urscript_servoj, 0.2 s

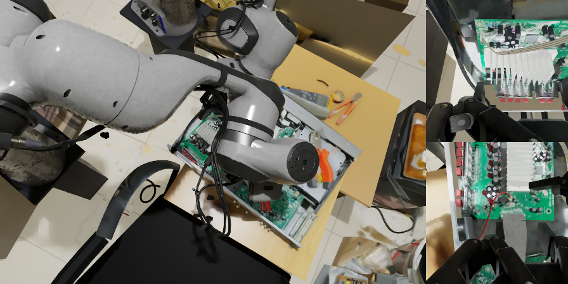R joints 38 28 -7 -108 18 117 26, 448 28 85, -35 4 -94, 11 99 0, 46. L joints -113 -44 106 -159 -1 171 93, 346 58 63, -8 -67 -74, 99 -11 0, 89. Camera 526 -175 959, -17 22 -96, 79 61 0
servoj([0.6689, 0.4843, -0.1268, -1.8770, 0.3108, 2.0429, 0.4565]) # right
rq_move(123) # right
servoj([-1.9699, -0.7662, 1.8520, -2.7827, -0.0119, 2.9797, 1.6297]) # left
rq_move(0) # left

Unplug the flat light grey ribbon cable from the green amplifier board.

servoj([0.6688, 0.5105, -0.1214, -1.8735, 0.3170, 2.0734, 0.4536]) # right
rq_move(125) # right
servoj([-2.0088, -0.7773, 1.8877, -2.7698, -0.0106, 2.9936, 1.6369]) # left
